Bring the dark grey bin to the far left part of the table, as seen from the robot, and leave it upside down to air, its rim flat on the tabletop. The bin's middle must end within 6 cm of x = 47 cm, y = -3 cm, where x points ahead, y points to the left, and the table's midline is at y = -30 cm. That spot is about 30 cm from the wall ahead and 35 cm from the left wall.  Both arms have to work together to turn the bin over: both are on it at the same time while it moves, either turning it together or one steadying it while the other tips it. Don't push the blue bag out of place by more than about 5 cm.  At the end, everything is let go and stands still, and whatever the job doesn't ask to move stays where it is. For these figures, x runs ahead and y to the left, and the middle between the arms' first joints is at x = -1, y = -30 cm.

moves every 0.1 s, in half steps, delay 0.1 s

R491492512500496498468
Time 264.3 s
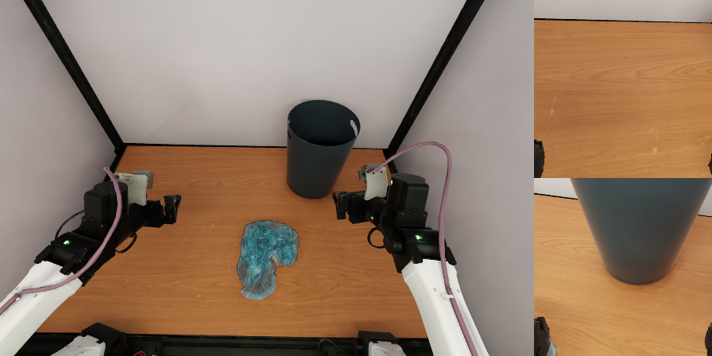C551 R555637349478553582597507522091 L432642349518553583598487487091

R484484525498492498468
R466464554497482493479
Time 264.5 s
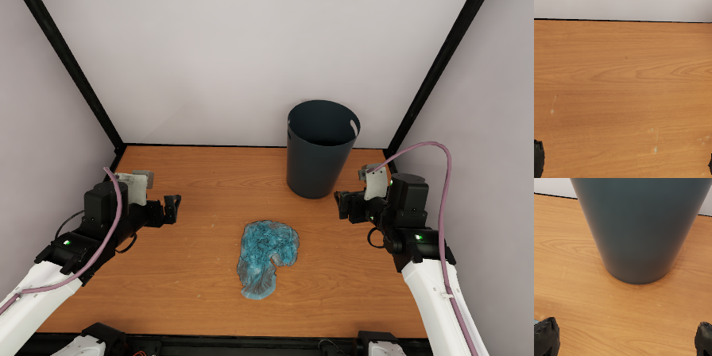C551 R555638350478555580597507522060 L432642349518553583598487487091

R448434579502472492500
R434410594506466489500
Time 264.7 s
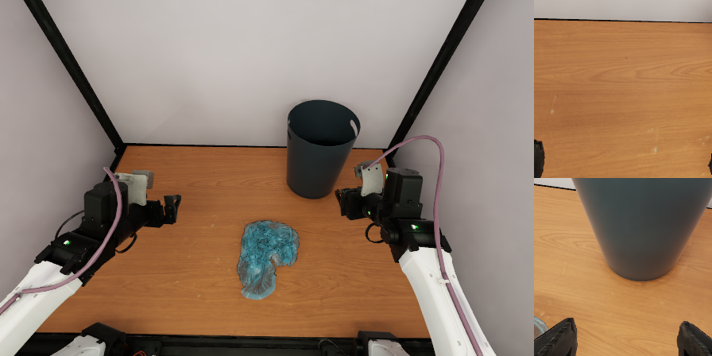C551 R552637355475558578596507526059 L432642349518553583598487487091

R428410593505462489500
R425424588501458488500
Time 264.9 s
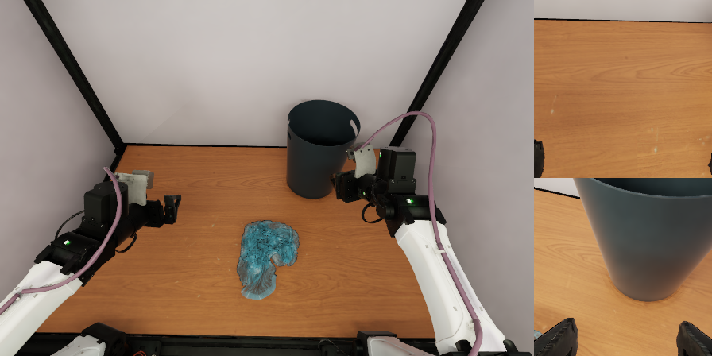C551 R548630364471558576594504533059 L432642349518553583598487487091

R423434588498456489500
R421454587496456489500
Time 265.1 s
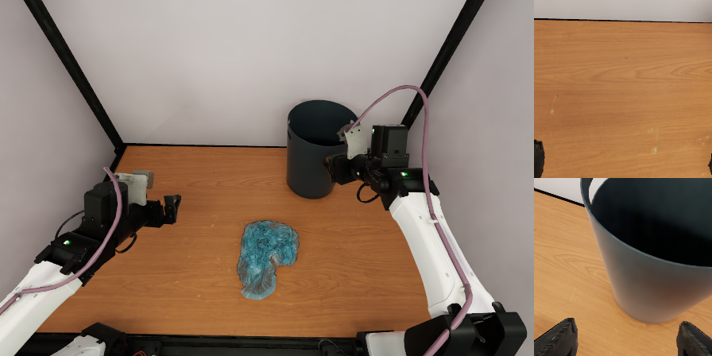C551 R543625373466559574591501541059 L432642349518553583598487487091

R418468584494456489500
R418482574494456490500
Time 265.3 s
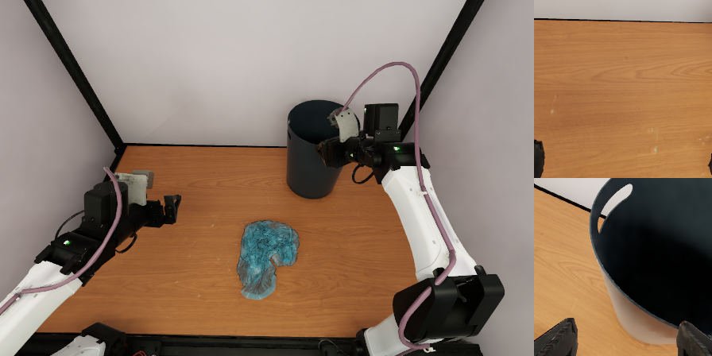C551 R538622382461560570587499549059 L432642349518553583598487487091

R424492565494458490500
R440498538495466493500
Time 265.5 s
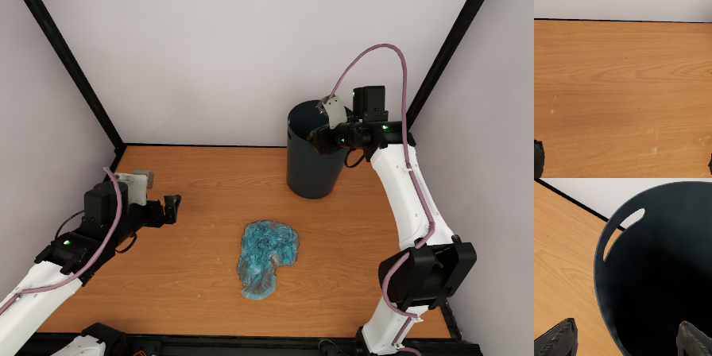C551 R533622390457562565582497557059 L432642349518553583598487487091

R453496518495474495500
R467496493497480497500
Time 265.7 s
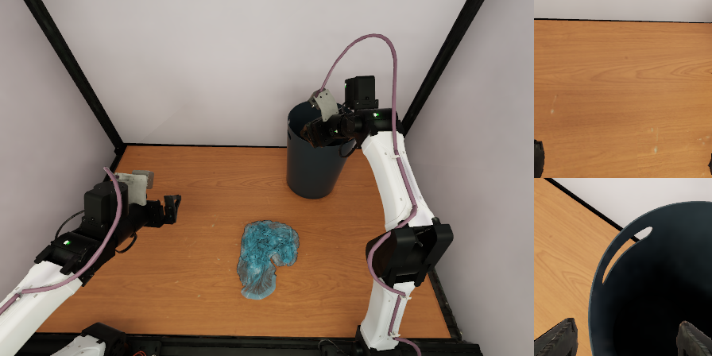C551 R530624394455564562579496561059 L432642349518553583598487487091

R474484486500486500500
R479484483502488502500
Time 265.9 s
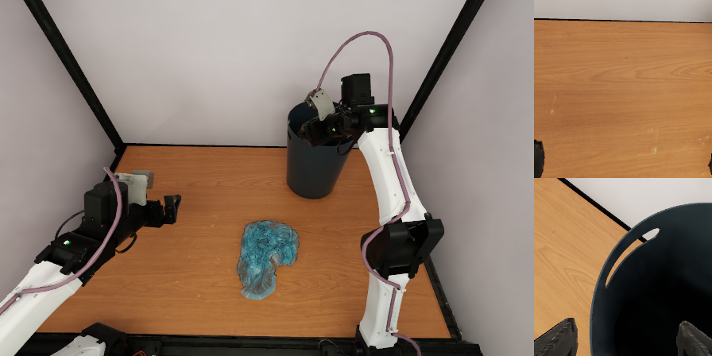C551 R530624394454566560577496563059 L432642349518553583598487487091

R480482487502490502500
R482480490503492505500
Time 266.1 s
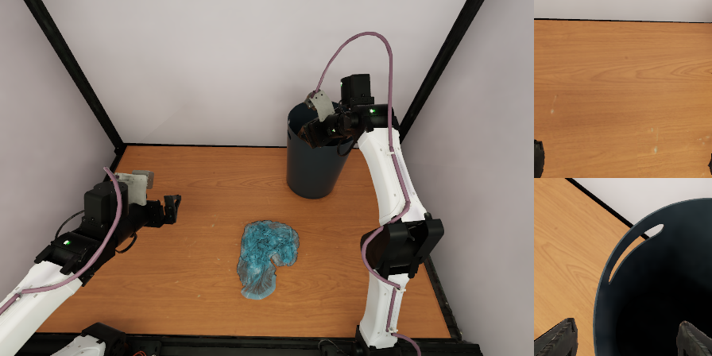C551 R530624394454566559577496564059 L432642349518553583598487487091

R481478492503492505500
R483484494503492503500
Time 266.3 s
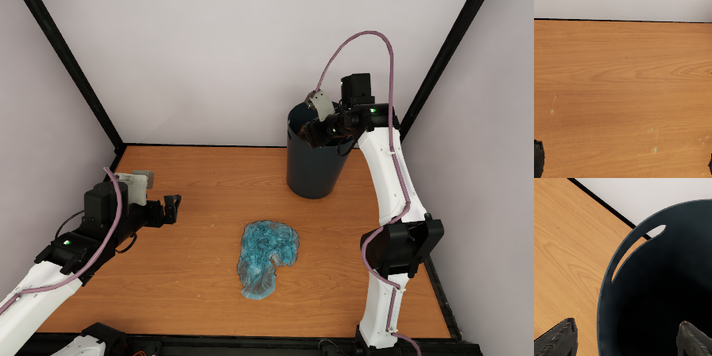C551 R529623393453566559576497565059 L432642349518553583598487487091

R487486495503494503500
R492496498
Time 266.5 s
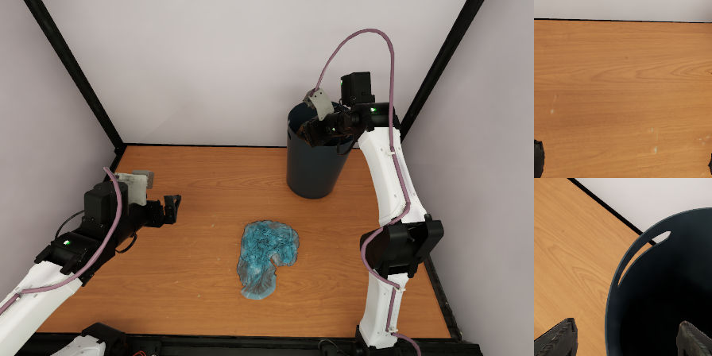C551 R527621392451564559575496566059 L432642349518553583598487487091

R498504502
R502504502
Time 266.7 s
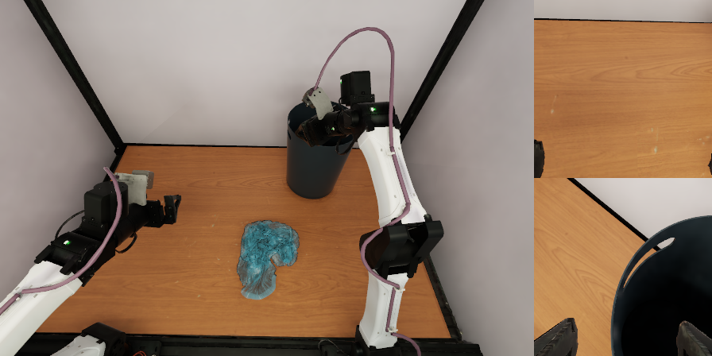C551 R527621392450564559574497567059 L432642349518553583598487487091

R502504502
R503504503
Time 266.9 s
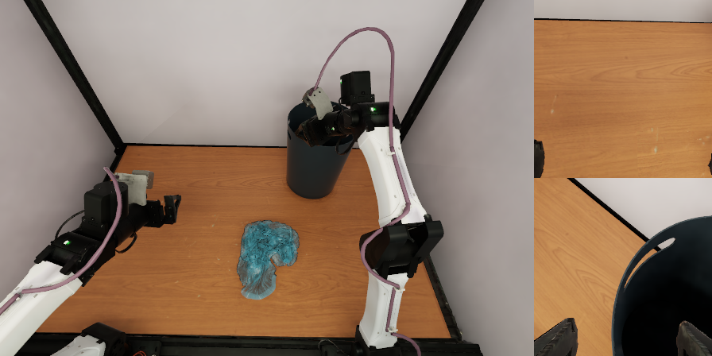C551 R527621392450564558574497567059 L432642349518553583598487487091

R503504503
R502504502
R502504502
R502504502
R502504502
R502504502
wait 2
R497512505498502498500
R490524510497502497500
R480544518493502494500
R470560526492502492500
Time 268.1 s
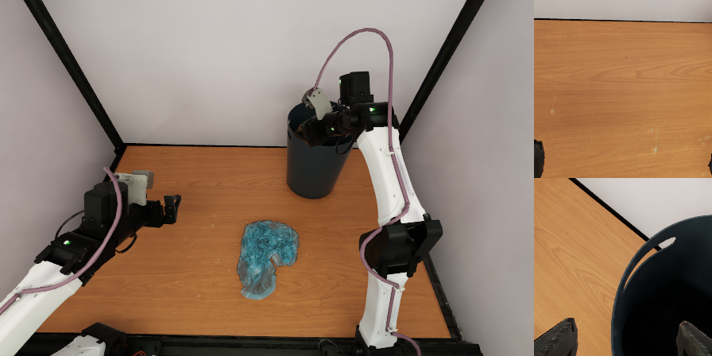C551 R526623393450565558574497567059 L432642349518553583598487487091

R470562526490502490500
R476554525492504490500
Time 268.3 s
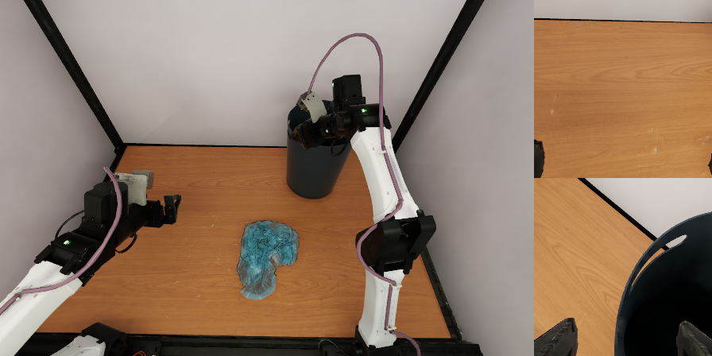C551 R523630395451568555573498568059 L432642349518553583598487487091

R487528520497504493500
R495502513501506496500
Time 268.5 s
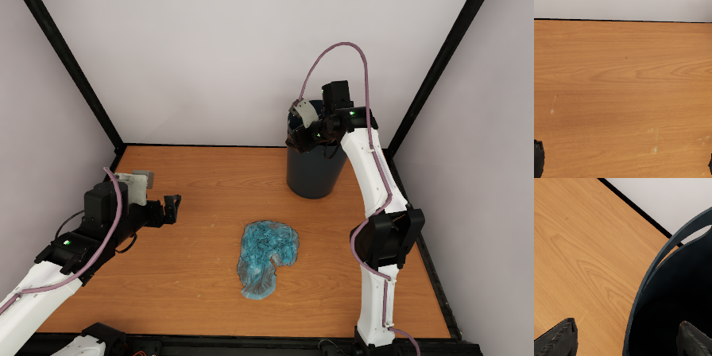C551 R521636397453572552573499568059 L432642349518553583598487487091

R499482506505504497500
R499486504504504499500
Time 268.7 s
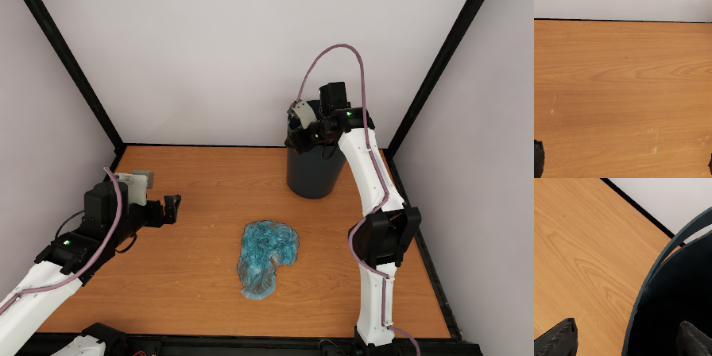C551 R521635398453571553573497568059 L432642349518553583598487487091

R498492500
R500492498
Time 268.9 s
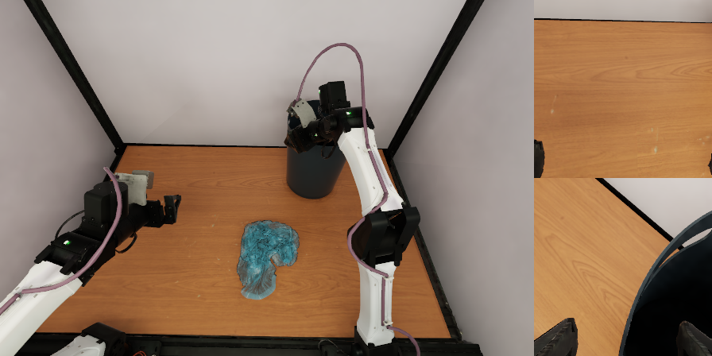C551 R521635398453571553573497568059 L432642349518553583598487487091

R500492498
R500492498
R500492498
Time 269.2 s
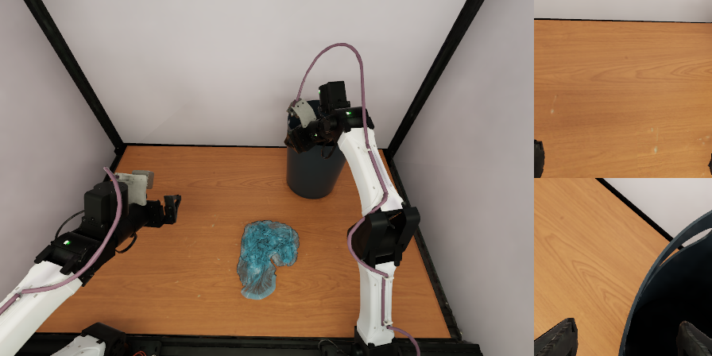C551 R521635398454571553574497568059 L432642349518553583598487487091

R498492498
R500490498
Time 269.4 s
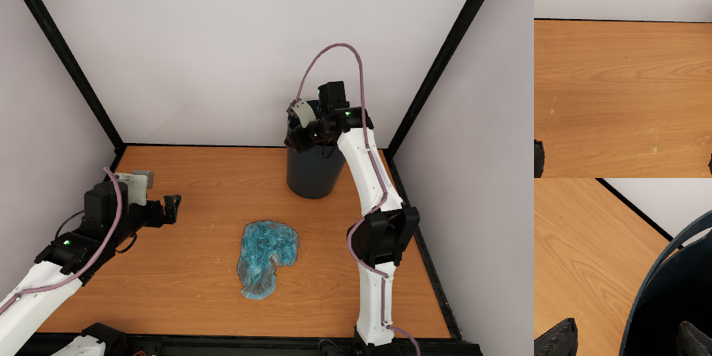C551 R521635398454571553574497567059 L432642349518553583598487487091

R500488498
R500488498
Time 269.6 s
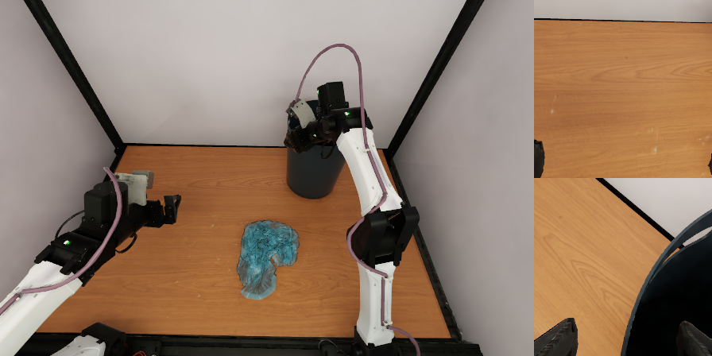C551 R521636398455571553574497567059 L432642349518553583598487487091

R501488496
R501488496
R501488496502500500460
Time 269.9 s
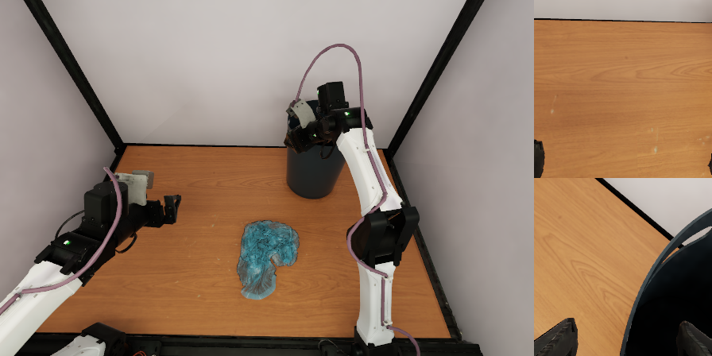C551 R521636398455571553574497567059 L432642349518553583598487487091

R501488496502500500460
R501488496502500500460
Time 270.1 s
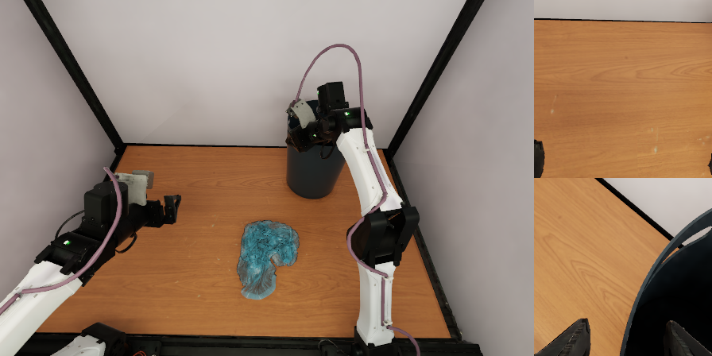C551 R521635398455571554574497567020 L432642349518553583598487487091

R501492496500500500480
R500496498500500500489
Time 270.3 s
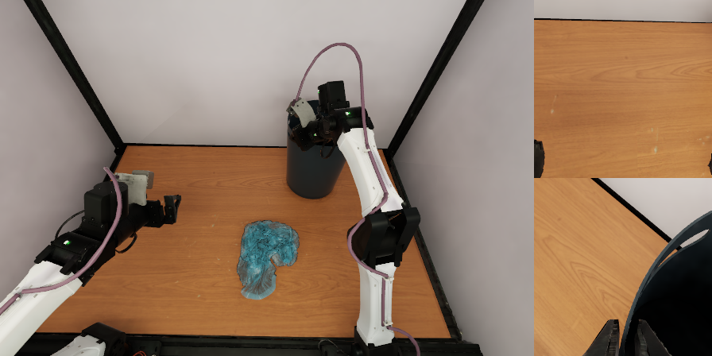C551 R521634398455571554575496567007 L432642349518553583598487487091

R500498498500500500494
R500498498500500500494
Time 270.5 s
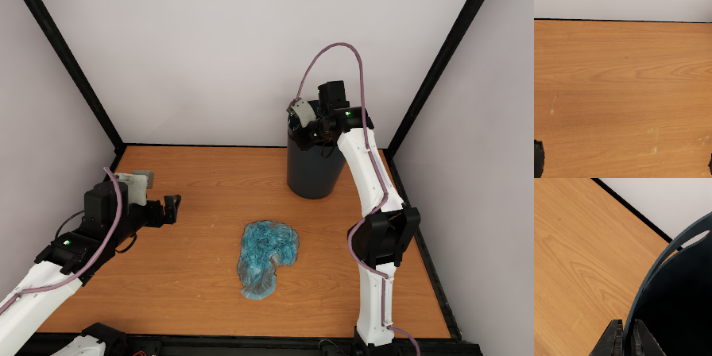C551 R521634398455571554575496567007 L432642349518553583598487487091

R500498498500500500494
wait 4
R493494494500498500494 L501502506500502498500
R486492489 L500502510501504494500
R466490476500492500494 L501506525503512488500
R447488464500488500494 L501508541506520483500
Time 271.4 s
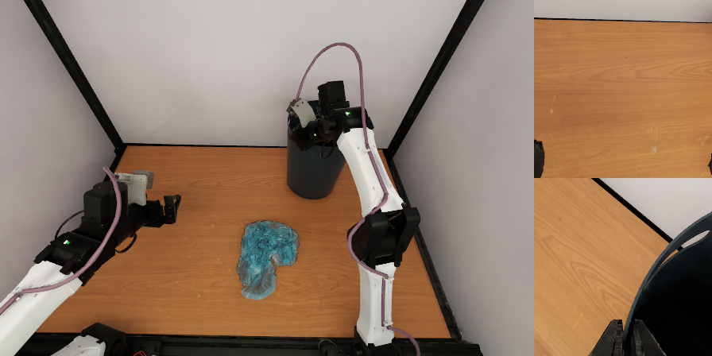C551 R520634397455571554574497567007 L432643349519553583598485487091

R418488445500480500494 L506510557511530478500
R400490435502474500494 L515506563516540475500
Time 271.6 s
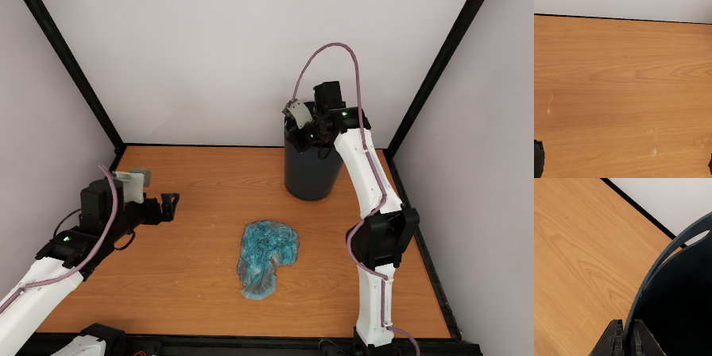C551 R515634393453572551572497569007 L430646353523553581597480485091

R389490428504472501494 L523496562522548474500
R384490430505470503494 L528486559528552475500
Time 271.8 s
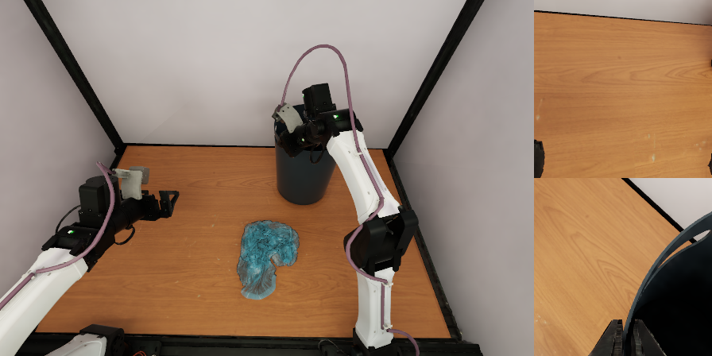C551 R507634387450573547567498574007 L429649358532551580594474479091

R389490437505472503494 L531480556534556477500
R394490444507472506494 L530478550535556479500
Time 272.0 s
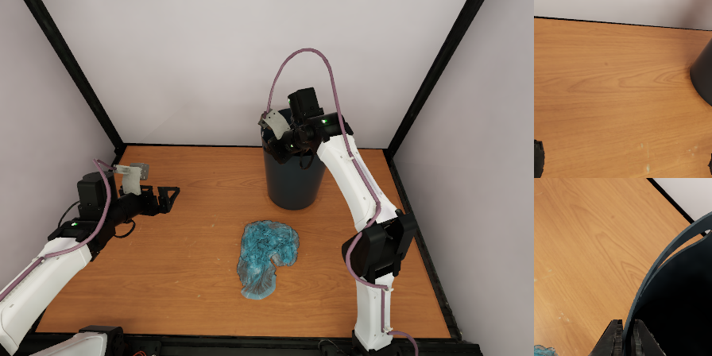C551 R498634380447574543561498579007 L430650363543546578590468469091

R406492455507474506494 L527478547537556481500
R417492459507478506494 L524476542538556484500
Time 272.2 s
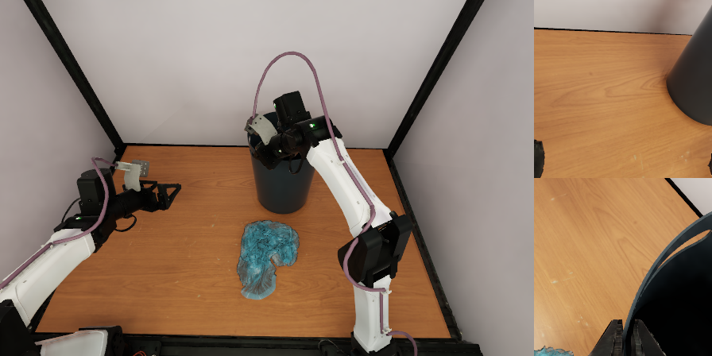C551 R490634376445573539556498583007 L430652367553540574584464459091

R431494469507480506494 L522468540538552486500
R440496475507484506494 L519456537539550488500
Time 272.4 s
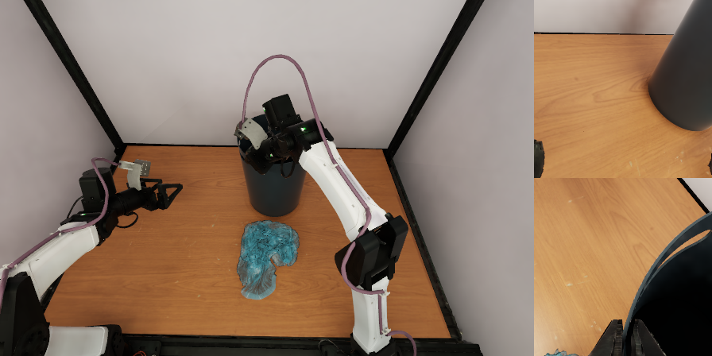C551 R485634372443573536552498585007 L431655369563535569577461450091

R456498484507488506494 L516446528539540492500
R467500493507490506494 L512446519536532494500
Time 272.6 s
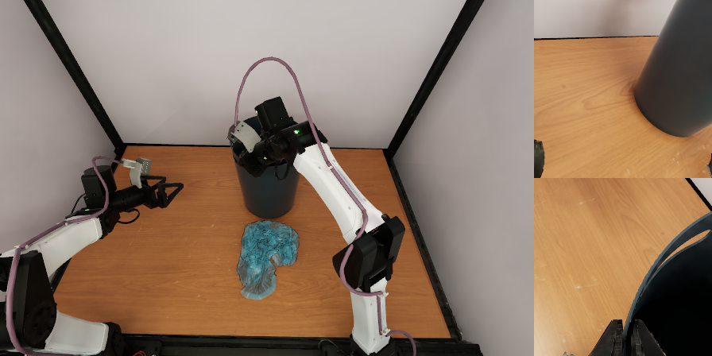C551 R482634370442573535550498587007 L432654372570529565571462441091

R476498499507492506494 L510454508527522498500
R481498502505494503494 L507462506523516499500
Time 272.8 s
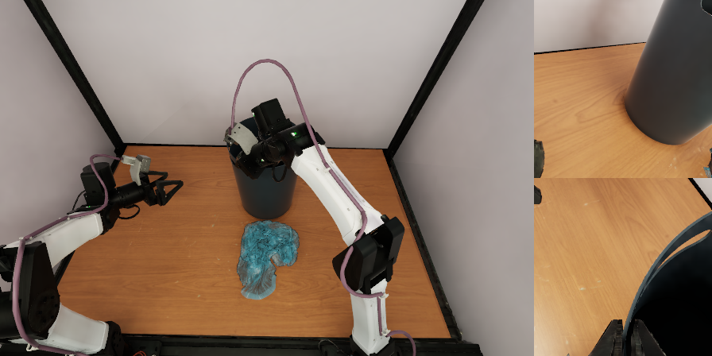C551 R481634369441573535549498587007 L433652373573525563567463436091

R483498504505494503494 L503466507518512500500
R483498504505494505494 L500470508516508501500
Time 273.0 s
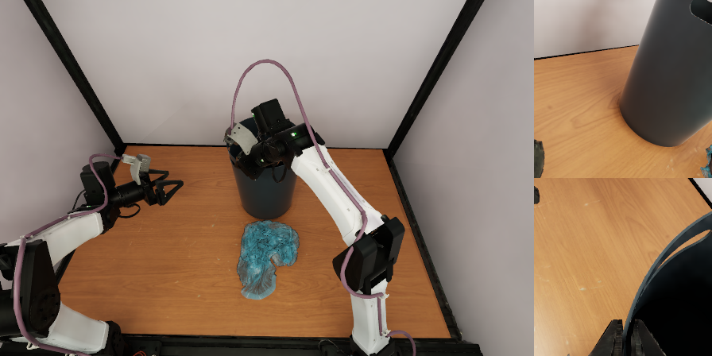C551 R481634369441573535549498587007 L433651372575523562566464434091

R483498504505494505494 L498474508514506501500
R483498504505494505494 L498478508512504503500
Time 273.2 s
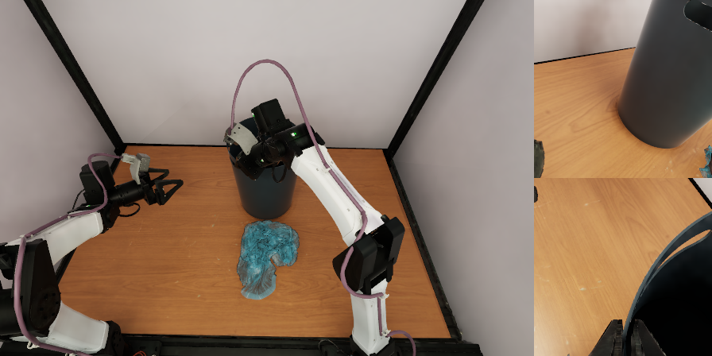C551 R481634369441573535549498587007 L433650373576522562565466432091

R483498504505494503494 L499486504506504501500
R487498505505496503494 L500496502
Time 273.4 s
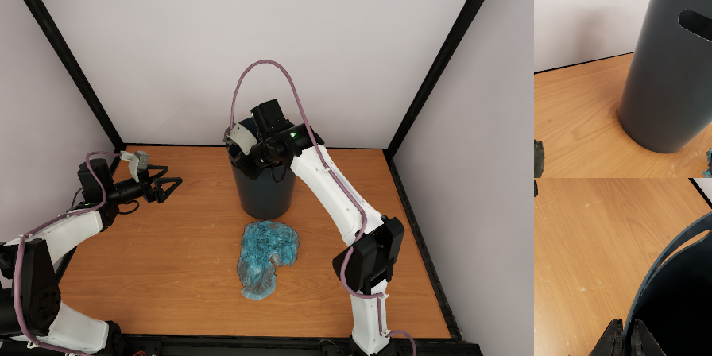C551 R480634369440572534548498588007 L433648374576520561564469430091

R492498508505496503494
R497498512 L500508498
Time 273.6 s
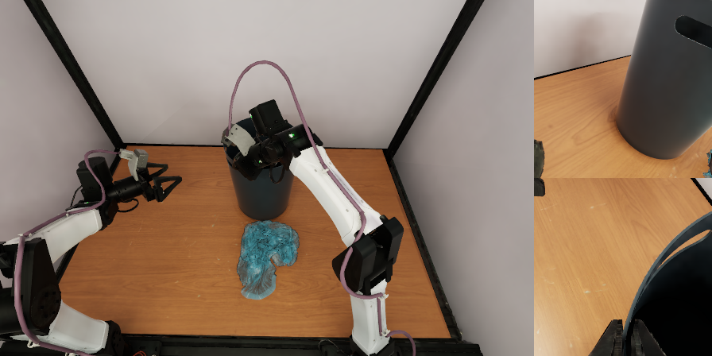C551 R479634368439572534547498588007 L433647374577519561564470429091

R502498511 L500508498
R504498511 L500508498
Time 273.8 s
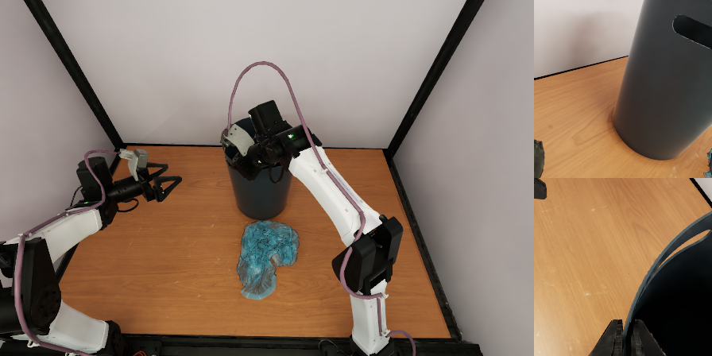C551 R478634368438571534546498589007 L433647374577519561564470429091

R504498509 L500508498
R504498509 L500506498
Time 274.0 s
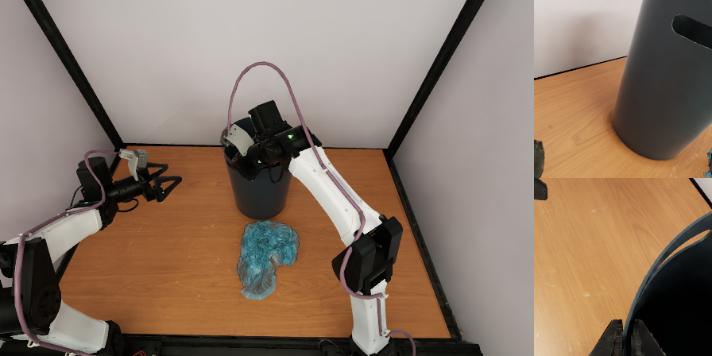C551 R478634368438571533546498589007 L433647374577520561564470429091

R504498509 L500506498
R505498507 L500506500
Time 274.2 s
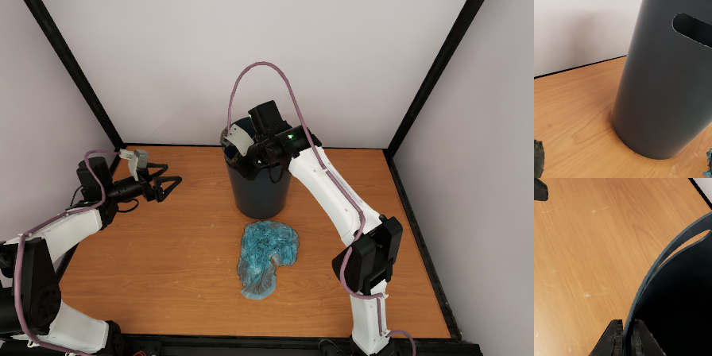C551 R478634369438571534546498589007 L433648374577520561564469429091

R503498507
R503500505
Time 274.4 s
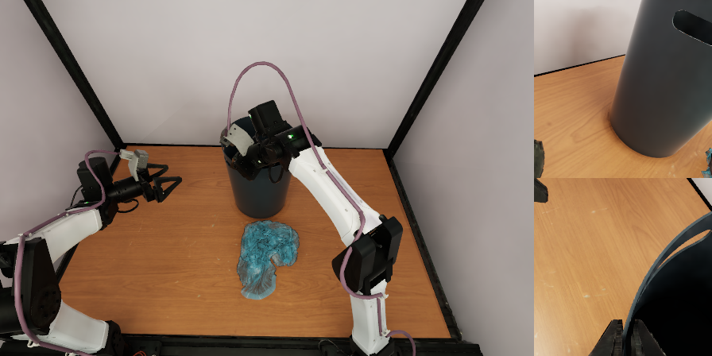C551 R478634369438571534545497589007 L433648374577520561564469430091

R503500505
R503500505
R502500502
R502500502
R502500502
hold
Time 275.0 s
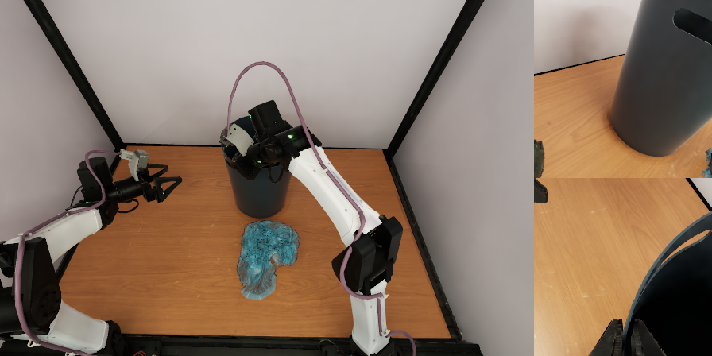C551 R478634369438571534546497589007 L433648374577520561564469430091

hold
hold
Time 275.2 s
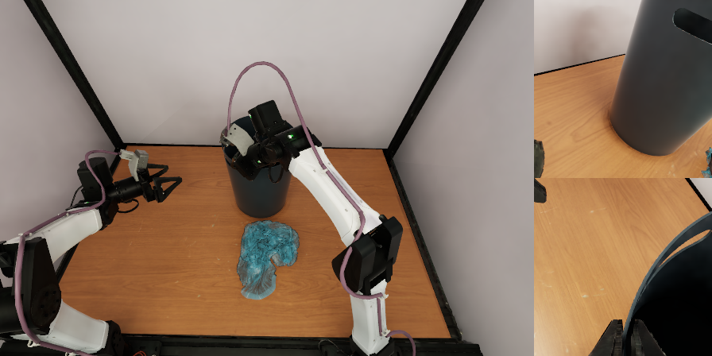C551 R478634369438571535546496589007 L433648374577520561564469430091

hold
R500498500500500500540
R500498500500500500540
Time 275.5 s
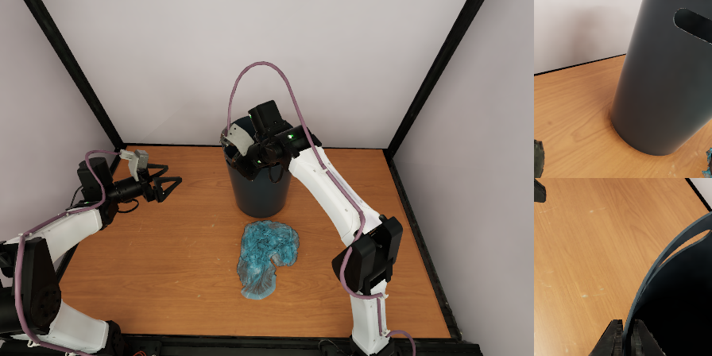C551 R478634370438570535546495589015 L433648374577521561564469430091

R500502498496500499540
R505510489490502498540
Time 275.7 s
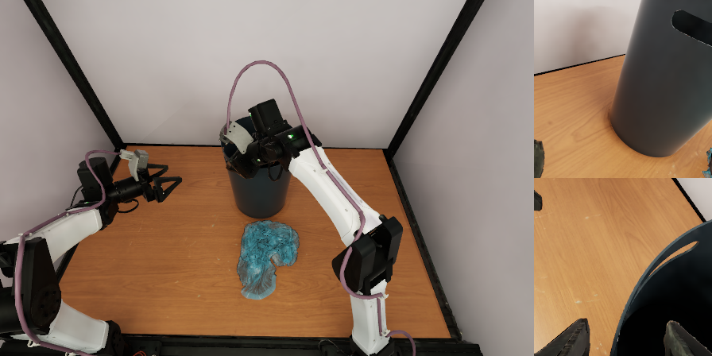C551 R477632371437568538545493589049 L433648374577521561564469430091

R505514487488502497540
R507524485487502495525
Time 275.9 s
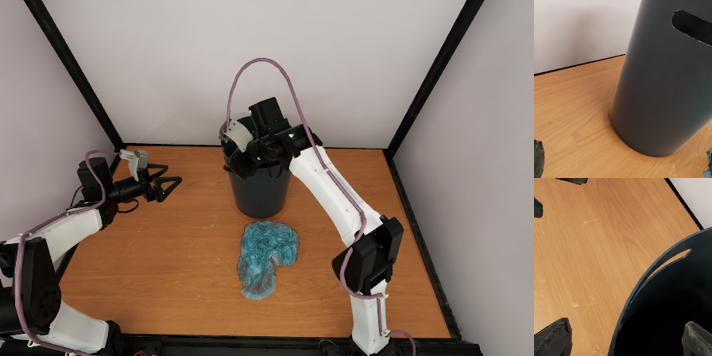C551 R477631371437567538545492589085 L433648374577521561564469430091

R507524487487502495505
R505520489488502497500
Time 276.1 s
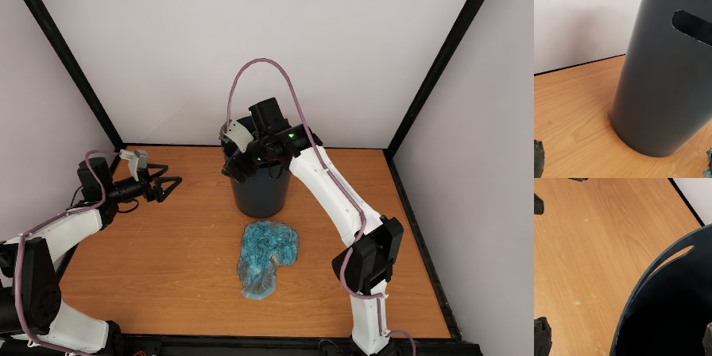C551 R478632370438569537545493589090 L433648374577521561564469430091

R502516492492502498500
R500512498
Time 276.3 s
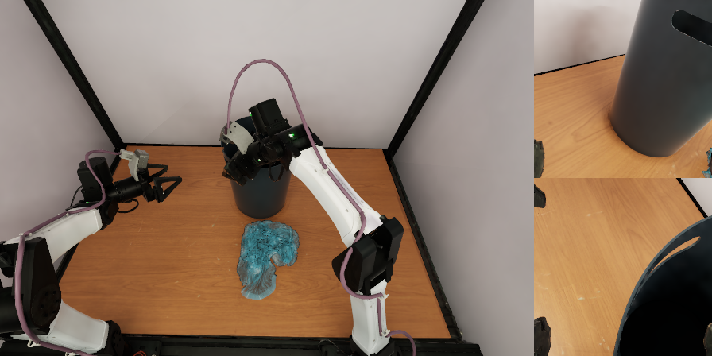C551 R478633369438570536546495589090 L433648374577521561564469430091

R508492493503500505500
R517474489510500508500
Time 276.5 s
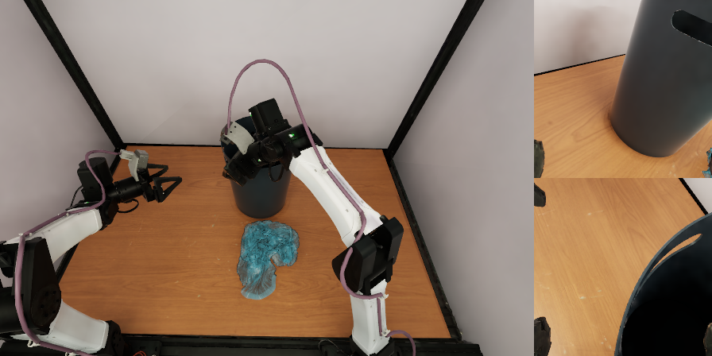C551 R478633369439570536546496589090 L433648374577521561564469430091

R542434475527500516500
R563378463547502529500
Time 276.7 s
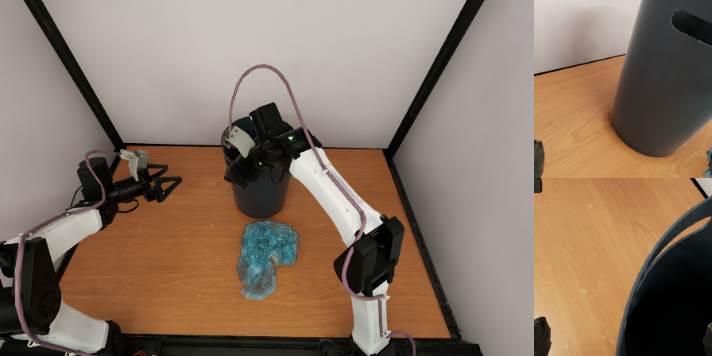C551 R481636368439571535547496588090 L433648374577521561564469430091

R592372446559488531500
R603382441567474529500
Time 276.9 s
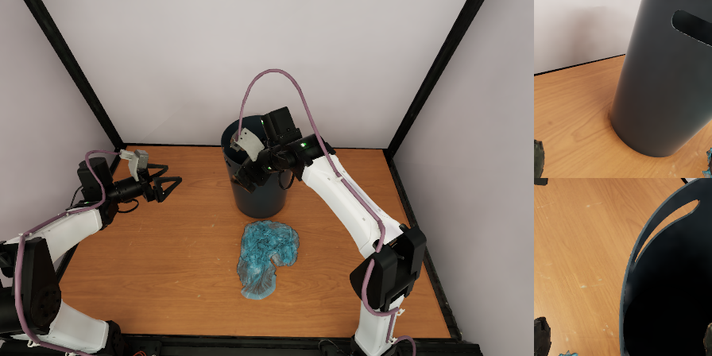C551 R489629363436565542549492587090 L433648374577521561564469430091

R609424442571466522500 L504502501502502498500
R607466444571464512500 L507504504
